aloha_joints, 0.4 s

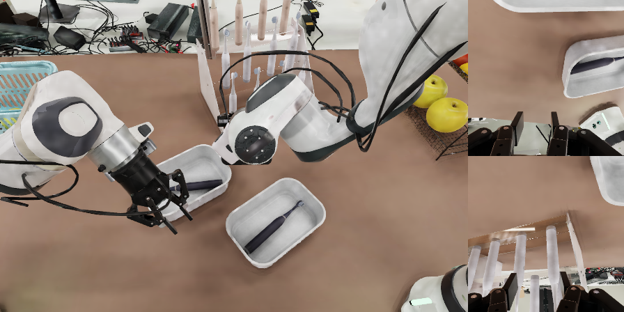R joints 33 18 18 -127 -98 138 -48, 481 -109 157, 79 1 -61, -1 100 1, 54. L joints -72 2 11 -142 -72 139 -32, 157 38 178, -40 -54 -74, 57 -78 26, 39. Camera -111 -69 769, 59 -1 -80, -2 -100 0
[-1.265, 0.041, 0.194, -2.486, -1.251, 2.434, -0.559, 0.44, 0.572, 0.314, 0.310, -2.215, -1.711, 2.415, -0.830, 0.60]

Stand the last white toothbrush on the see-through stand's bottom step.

done
